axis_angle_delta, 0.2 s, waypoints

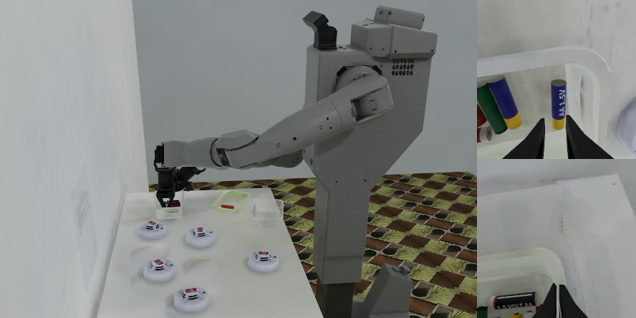R 667 -177 48, 74 -3 -68, -13 -99 -9, 2. L 660 -44 35, 2 17 -99, 8 98 17, 18. Base. Camera 575 1752 884, -10 -93 -34, -99 10 0

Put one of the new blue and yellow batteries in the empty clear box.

right position: 0.0 0.0 0.0; rotation: -0.19 0.98 -0.02 0.1; gripper: 0.0
left position: -0.3 0.2 -1.1; rotation: 0.42 0.91 0.02 0.3; gripper: 1.8
base: 0.0 0.0 0.0
